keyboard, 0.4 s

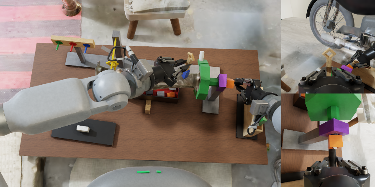R 350 1013 373, -23 73 65, 9 -64 76, 19. L 149 843 371, 75 47 46, 53 0 -85, 12. Camera 1289, 0 95 31, 100 0 0

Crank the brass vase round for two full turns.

R> a4 f2 s32 x4 L> x12
